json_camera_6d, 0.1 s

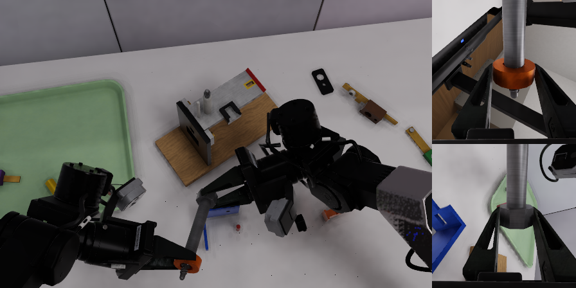R -8 80 811, -93 37 5, -31 -69 -65, 30. L -49 172 728, 90 27 35, 44 -48 -76, 38. Camera 912, 0 -36 -93
{"right": {"position": [-0.008, 0.080, 0.811], "rotation": [0.209, 0.622, -0.755, -0.306, -0.692, -0.654], "gripper": 0.030}, "left": {"position": [-0.049, 0.172, 0.728], "rotation": [0.034, -0.836, 0.548, 0.436, -0.481, -0.760], "gripper": 0.038}}

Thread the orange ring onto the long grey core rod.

{"right": {"position": [-0.008, 0.081, 0.811], "rotation": [0.206, 0.625, -0.753, -0.303, -0.691, -0.656], "gripper": 0.000}, "left": {"position": [-0.049, 0.167, 0.731], "rotation": [0.036, -0.832, 0.553, 0.437, -0.485, -0.758], "gripper": 0.034}}
